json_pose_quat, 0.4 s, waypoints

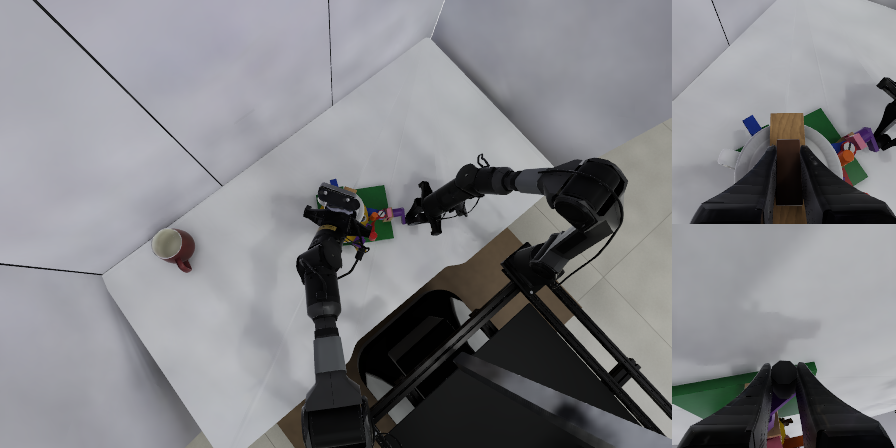R 273 -154 40, 13 51 -85, -85 50 17, 17. L 388 -5 211, 37 -59 -71, -85 -53 0, 16. Camera 240 140 1022, 15 -12 -98, -63 -78 0
{"right": {"position": [0.273, -0.154, 0.040], "rotation": [0.187, -0.457, 0.846, 0.202], "gripper": 0.017}, "left": {"position": [0.388, -0.005, 0.211], "rotation": [0.184, 0.811, -0.447, 0.330], "gripper": 0.016}}

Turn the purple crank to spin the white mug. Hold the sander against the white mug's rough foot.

{"right": {"position": [0.269, -0.141, 0.058], "rotation": [0.190, -0.444, 0.847, 0.222], "gripper": 0.001}, "left": {"position": [0.387, -0.004, 0.208], "rotation": [0.184, 0.813, -0.445, 0.328], "gripper": 0.000}}
